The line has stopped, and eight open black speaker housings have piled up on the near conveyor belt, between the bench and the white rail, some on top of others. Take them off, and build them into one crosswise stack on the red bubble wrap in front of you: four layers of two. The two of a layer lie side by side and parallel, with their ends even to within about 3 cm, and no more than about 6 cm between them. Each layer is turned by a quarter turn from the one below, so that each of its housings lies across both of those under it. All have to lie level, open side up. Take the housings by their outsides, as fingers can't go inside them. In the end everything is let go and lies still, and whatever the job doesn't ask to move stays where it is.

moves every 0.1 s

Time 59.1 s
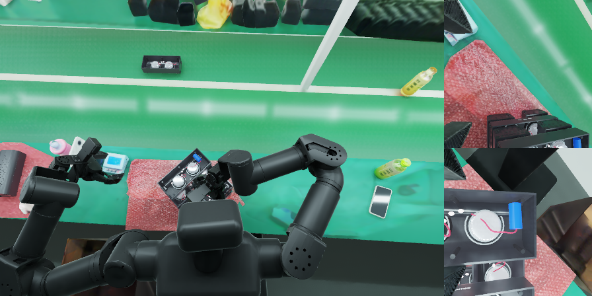C569 R481760289473592474430500571106e580688309 L398740320537587533570497429109e364699224

R501494499
R500487500
R500472502
R501461502
R513463503
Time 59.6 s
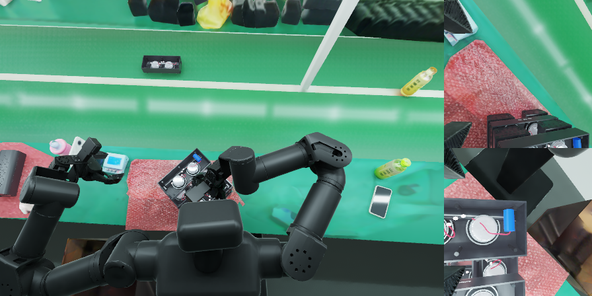C569 R483749288473592472430501571108e583684307 L398740320537587533570497429109e364699224

R526471503
R540480502
R548485502e554498463
R553488503e557502453
R553489501
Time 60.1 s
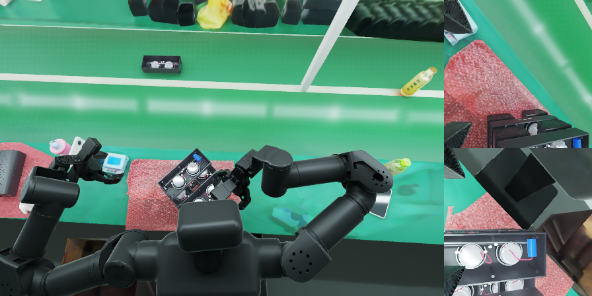C569 R502740288473592473429500570108e602680294 L398740320537587533570497429109e364699224

R544491501
R535493502
R519496501
R506499501
hold
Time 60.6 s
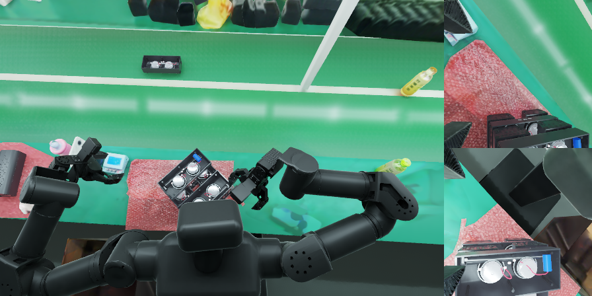C569 R516737288473592473430500571107e615680277 L398740320537587533570497429109e364699224

hold
hold
hold
hold
hold
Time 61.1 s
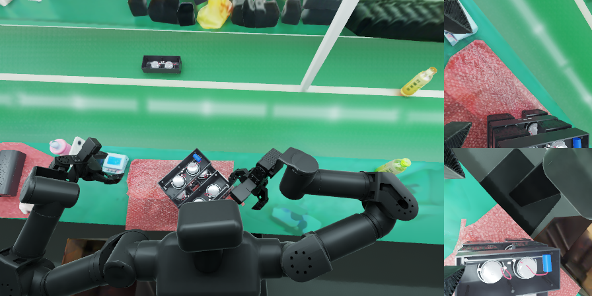C569 R516737288473592473430500571107e615680277 L398740320537587533570497429109e364699224

hold
hold
hold
hold
hold
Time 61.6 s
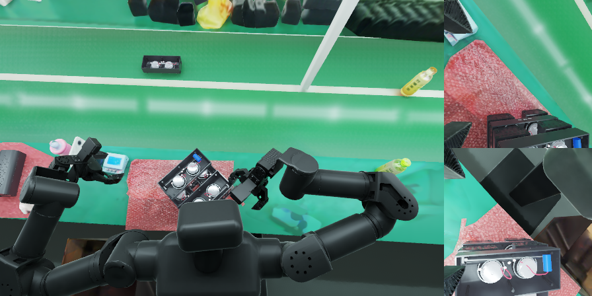C569 R516737288473592473430500571107e615680277 L398740320537587533570497429109e364699224

done
